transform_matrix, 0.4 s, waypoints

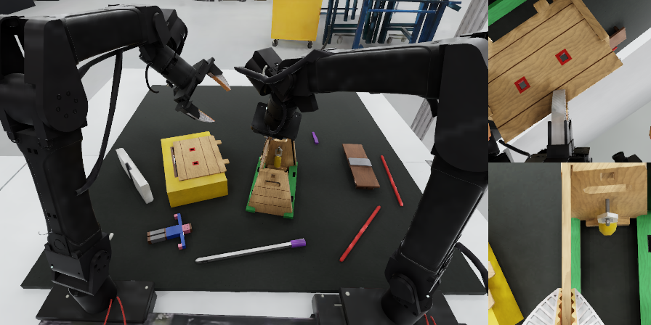R 344 -51 183, 53 8 -85, -17 -97 -19, 4. L 376 82 256, 12 -70 -70, 79 -37 50, 90. Camera -208 -4 563, 76 3 -65, 4 -100 0
right matrix: 0.833 -0.168 0.527 0.344 -0.243 -0.967 0.076 -0.051 0.497 -0.191 -0.847 0.183; gripper: 0.004
left matrix: 0.607 0.786 0.122 0.376 0.615 -0.366 -0.699 0.082 -0.504 0.499 -0.705 0.256; gripper: 0.090

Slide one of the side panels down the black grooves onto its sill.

right matrix: 0.832 -0.161 0.531 0.344 -0.241 -0.967 0.085 -0.048 0.500 -0.198 -0.843 0.168; gripper: 0.002
left matrix: 0.605 0.787 0.122 0.376 0.616 -0.365 -0.698 0.082 -0.505 0.498 -0.705 0.256
